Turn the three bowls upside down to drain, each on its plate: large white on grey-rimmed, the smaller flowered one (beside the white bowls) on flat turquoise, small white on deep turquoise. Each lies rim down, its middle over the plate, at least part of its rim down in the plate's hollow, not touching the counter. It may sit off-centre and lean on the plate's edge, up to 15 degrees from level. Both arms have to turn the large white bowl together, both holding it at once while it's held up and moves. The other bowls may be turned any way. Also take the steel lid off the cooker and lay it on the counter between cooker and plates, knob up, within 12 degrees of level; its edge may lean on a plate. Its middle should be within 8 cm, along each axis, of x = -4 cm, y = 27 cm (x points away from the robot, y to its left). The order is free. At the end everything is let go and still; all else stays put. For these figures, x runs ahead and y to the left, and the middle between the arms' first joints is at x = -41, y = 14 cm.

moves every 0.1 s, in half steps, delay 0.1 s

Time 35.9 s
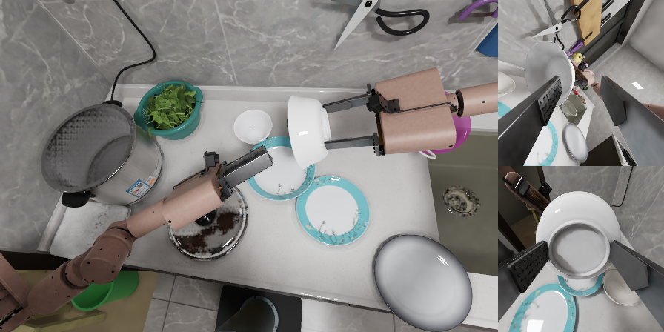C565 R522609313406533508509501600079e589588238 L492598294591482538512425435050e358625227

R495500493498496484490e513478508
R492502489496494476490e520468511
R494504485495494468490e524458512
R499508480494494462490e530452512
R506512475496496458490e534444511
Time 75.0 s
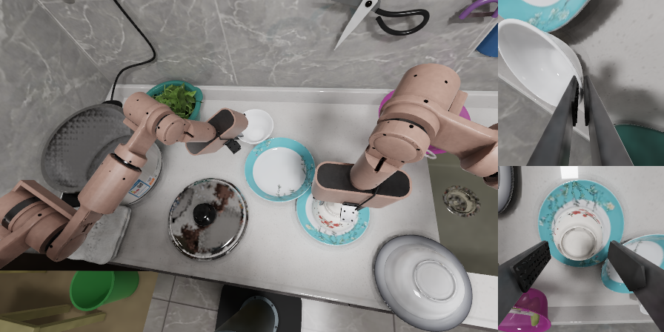C565 R532648283501600506402500519076e594562248 L468660344522585547416541465005e397600260

hold
L498488500
L498478500
L500472502
L502470502
L500476502e491490518
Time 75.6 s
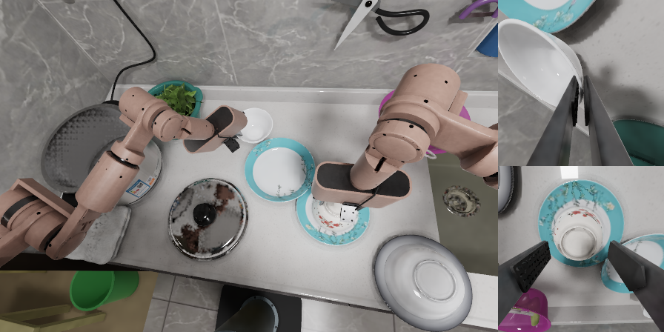C565 R532648283501600506402500519076e594562248 L467656344522586546416540465005e397599261

L500478502e489490518
L498472502
L500470502
L500470502
L500478502
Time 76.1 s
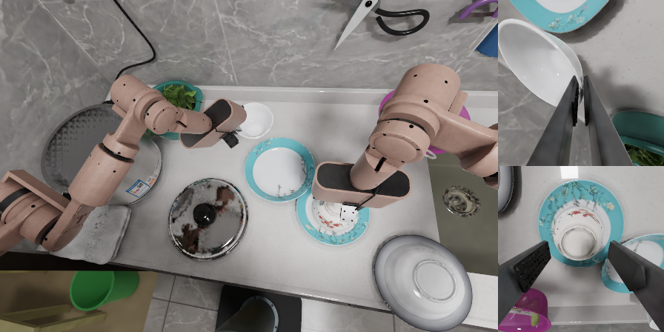C565 R532648283501600506402500519076e594562248 L468649343522586546416540465005e396597263

L500490502
hold
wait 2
L503498495497498496496e500502498
L517494477490492485496e501506494
L530488457479482471496e500512488
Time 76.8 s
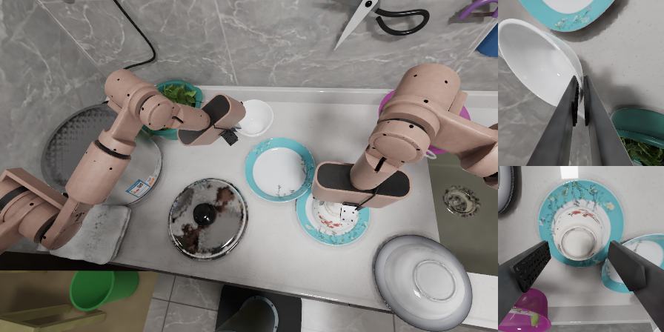C565 R532648283501600506402500519076e594562248 L469646343524586545418543463005e396596263

L539478441467474457496e499518482
L542462433458468448496e500520476
L540444431450462441496e500524472
L530426435444460436496e497526468
L513412443439458435496e495528466
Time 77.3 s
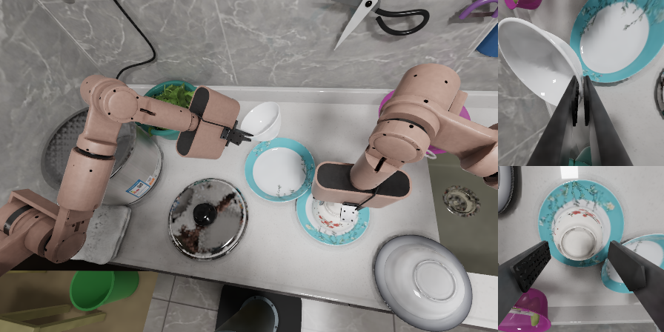C565 R532648283501600506402500519076e594562248 L479635327553581525458550424005e396601258

L489402457437456433496e492530463
L465398471437458435496e490530461
L443402483440460438496e488528463
L424410492445462444496e486526464
L410424494448466449496e487524466
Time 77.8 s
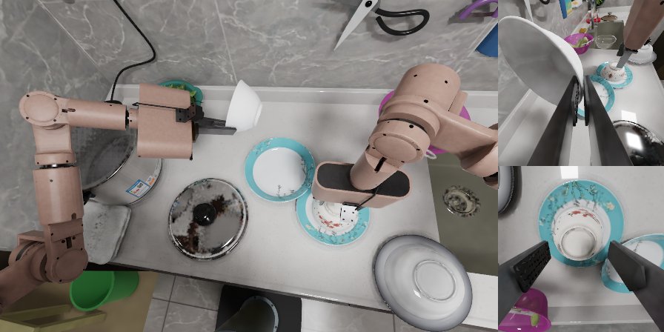C565 R532648283501600506402500519076e594562248 L472609318587548514514503401005e393608249

L404438497455472454496e487522468
L409452498464476461496e488518472
L420466496473480470496e490516473
L439480495481486481496e493512481
L463490496488492490496e494506489
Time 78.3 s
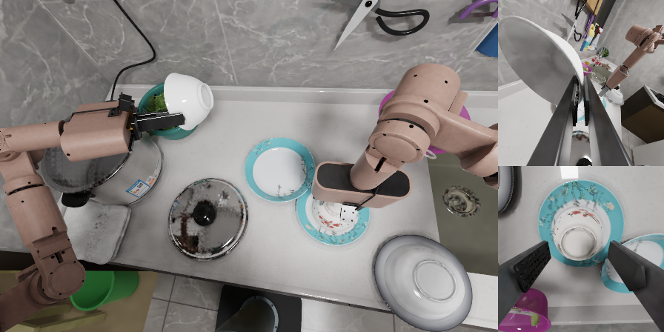C565 R532648283501600506402500519076e594562248 L449595317595521523530460414005e390613242

L486496498497496496496e497504494
hold
hold
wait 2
R485498506499504504500e496502501
R445486521497512519500e483508507
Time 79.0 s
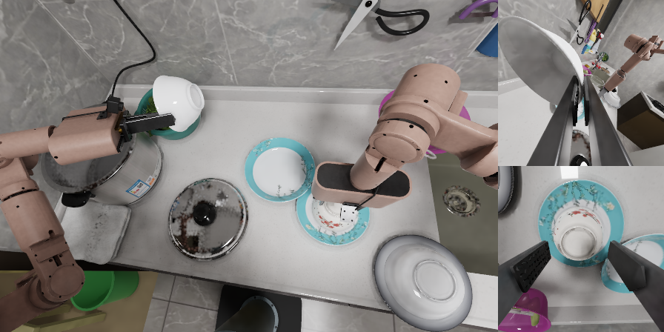C565 R532648283501600506402500519076e594562248 L446594317595519525531456416005e390614240

R391466541493522535500e468512513
R347442560488532550500e450518518
R318414577484540565500e439520522
R310386590481544574500e432522521
R321364600477546576500e428520519
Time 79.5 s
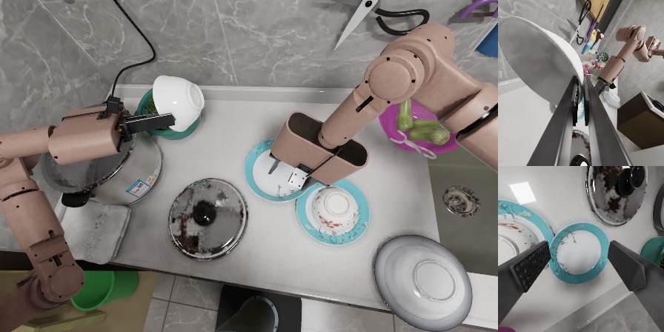C565 R497632299459591502420463547076e583566252 L446594317595519525531456416005e390614240

R344354605473546577500e427518515
R378358602471544571500e431516513
R415378592471538561500e441512509
R448408573479528548500e456508505
R474448542486516528500e476506502
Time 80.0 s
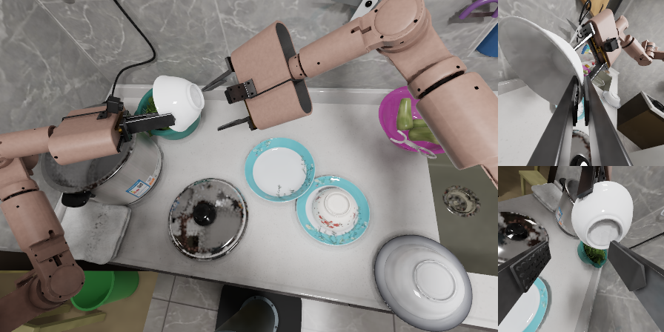C565 R464597325414550511477444580076e566569255 L446594317595519525531456416005e390614240

R490482516494506511500e490502502
R496496503
hold
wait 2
R488506500e490500502
R464512500e472502502
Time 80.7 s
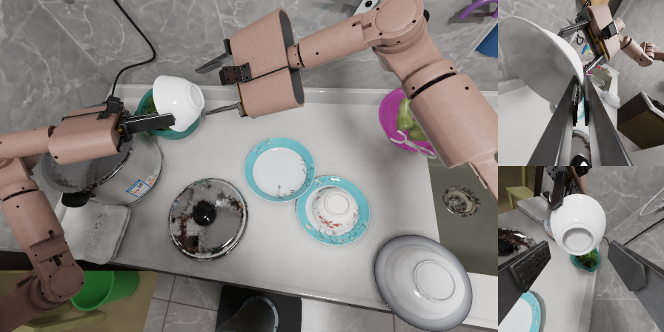C565 R462592329411543513486446583076e563570255 L446594317595519525531456416005e390614240

R459514496e468502503
R477506495e482500501
R494502499
hold
hold
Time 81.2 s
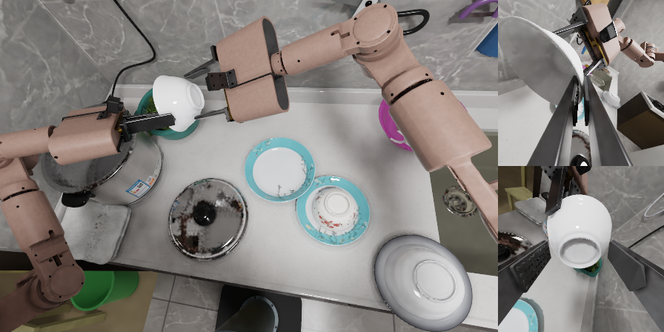C565 R456594328411543513486447583076e559571255 L446594317595519525531456416005e390614240

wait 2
R500500500500498500493
R500500500500498500493
R500500498500500500485
R500498500500500500485
R500500500500500500485
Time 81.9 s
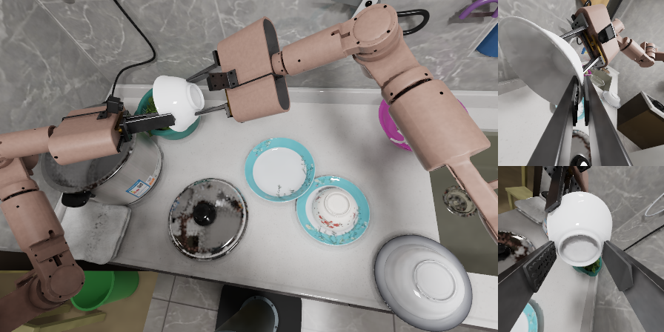C565 R456595329411543513486446583061e559570256 L446594317595519525531456416005e390614240

R500498500500500500485
R500500500500500500485
R500500500500500500493
R500500498498500500493
R500500500500500500493
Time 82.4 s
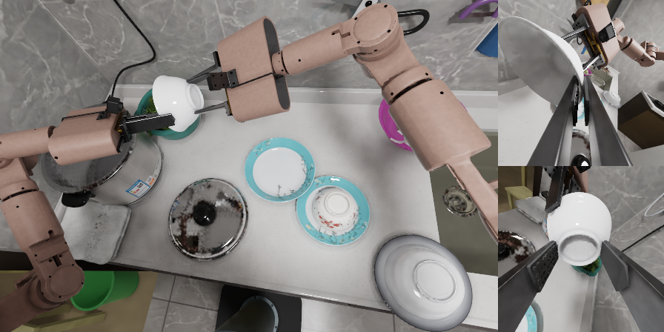C565 R456595329411543513486446583056e559570256 L445594317595520525531457415005e390614240

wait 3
L502500500500500498540
L500500500500500500540
L500500500500502500526
L500500500500502500506
hold
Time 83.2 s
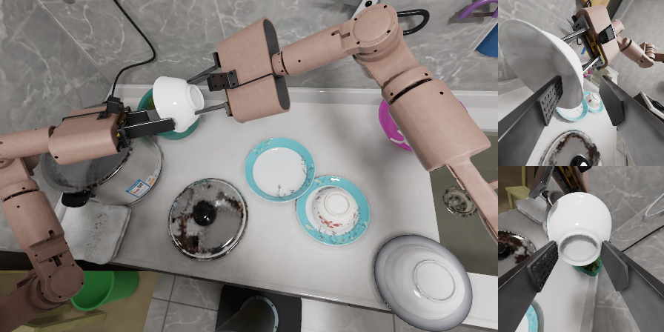C565 R456595329411543512486446583056e559570256 L446594317595519525531456416049e389614240

hold
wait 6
L476500502e487502506
L430498503e458504519
L420496504e451502522
L458498504e474500512
